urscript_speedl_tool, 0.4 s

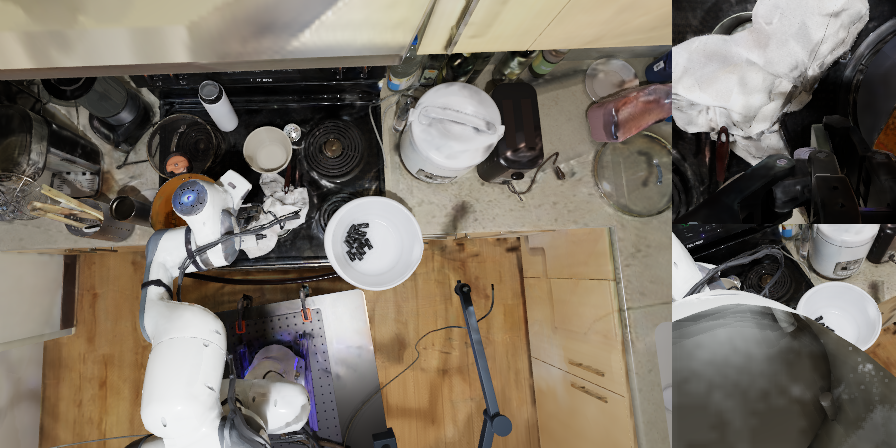R -262 1047 157, 3 100 6, -99 4 -12, 15. Camera 1250, 0 99 12, 100 0 0

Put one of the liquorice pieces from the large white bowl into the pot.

speedl(in_tool([-0.049, 0.125, -0.004, 0.00, 0.02, 0.48]), a=5)
rq_move(213)
